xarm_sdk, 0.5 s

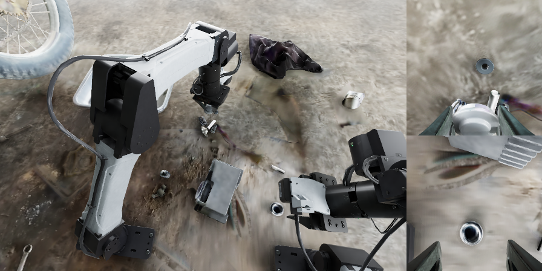R 123 -172 110, 0 50 -87, 100 3 2, 54. L 411 44 57, -1 1 -100, -37 -93 -1, 38. Camera 52 -2 562, 44 10 -89, 11 -99 -5
right.set_servo_cartesian([122.7, -171.6, 110.2, 179.0, -30.0, 92.5])
right.set_gripper_position(465)
left.set_servo_cartesian([410.9, 43.6, 57.2, -179.6, 0.9, -22.0])
left.set_gripper_position(327)

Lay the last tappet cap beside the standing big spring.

right.set_servo_cartesian([122.9, -171.6, 110.4, 178.9, -30.1, 92.5])
right.set_gripper_position(466)
left.set_servo_cartesian([413.2, 42.5, 70.2, -179.9, -0.8, -21.8])
left.set_gripper_position(228)
